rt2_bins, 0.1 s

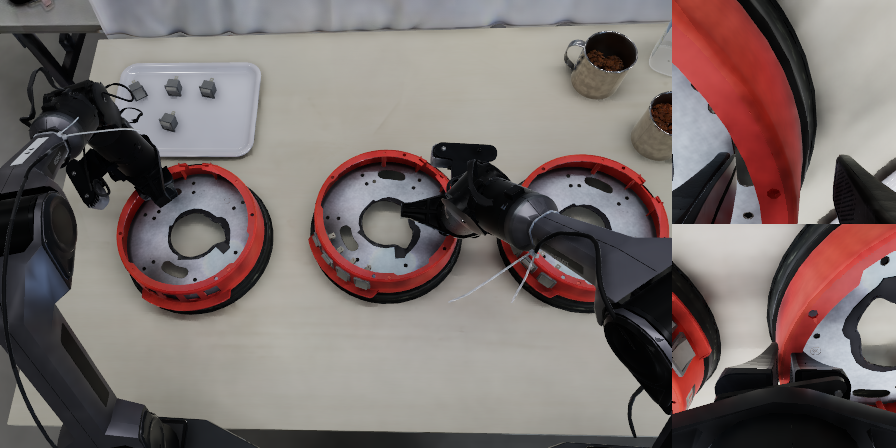R 338 -104 63, 27 -2 -96, 5 100 0, 8. L 395 359 50, 3 -11 -99, 80 60 -4, 50. Camera 0 1 853, 38 8 -92, 6 -100 -7

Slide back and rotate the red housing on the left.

0 128 128 128 128 129 128 199 129 128 139 129 127 124 126
